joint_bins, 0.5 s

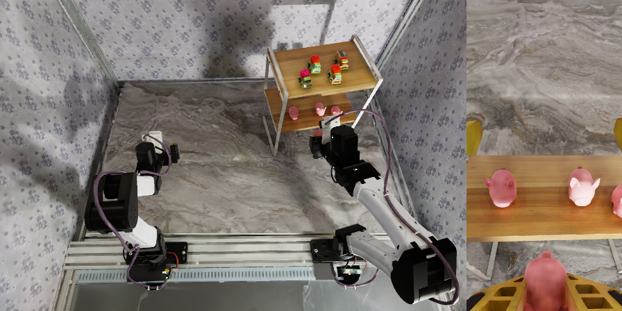R joints 15 58 39 -13 5 2, 328 -236 185, 83 11 -54, 14 -99 2, 21. L joints 2 90 23 38 1 1, 381 325 61, 87 4 -49, 4 -100 -2, 93. Camera -149 33 951, 48 1 -88, -1 -100 -2

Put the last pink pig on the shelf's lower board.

128 129 128 129 128 127 0 128 128 128 128 128 128 255
